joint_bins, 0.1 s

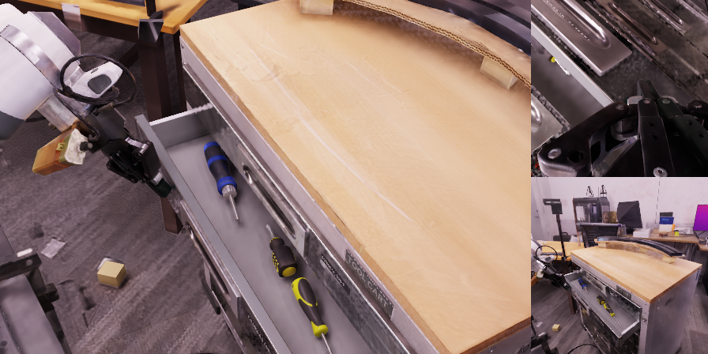R joints 76 43 -33 -130 -49 154 71, 433 215 -152, 43 -52 -74, -25 72 -65, 0. Camera 189 -477 539, 39 62 -68, 85 -53 0

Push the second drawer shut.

130 137 125 136 130 124 140 0
